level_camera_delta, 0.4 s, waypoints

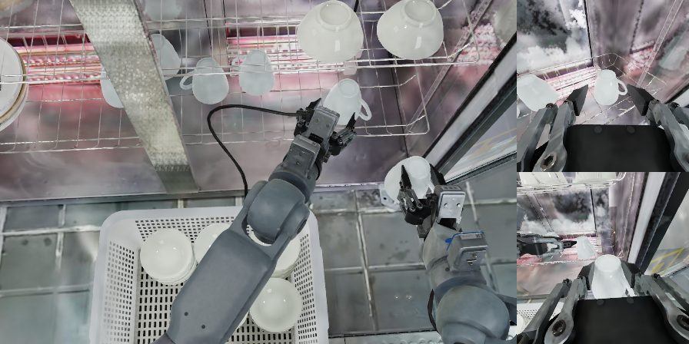R 289 820 344, -3 36 93, 100 0 4, 50. L 153 839 483, 42 36 83, 89 0 -45, 70. Camera 1193, 0 92 38, 100 0 0

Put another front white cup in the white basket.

R499500500500500500459 L528527555500500500501
